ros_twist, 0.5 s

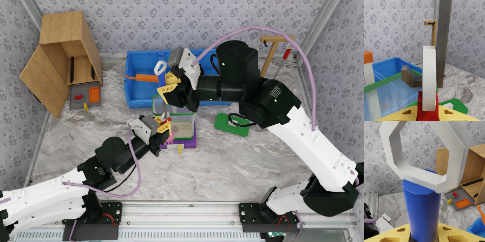R 203 39 472, 23 94 -26, 97 -23 2, 16. L 209 43 291, 72 -69 2, -69 -72 1, 12. Camera -153 -5 943, 49 0 -87, 0 -100 0

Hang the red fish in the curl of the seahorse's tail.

right_twist: {linear: {x: 0.000, y: 0.000, z: 0.000}, angular: {x: 0.00, y: 0.00, z: 0.00}}
right_gripper: {position: 0.000}
left_twist: {linear: {x: 0.024, y: 0.029, z: 0.000}, angular: {x: 0.00, y: 0.00, z: 0.22}}
left_gripper: {position: 0.006}
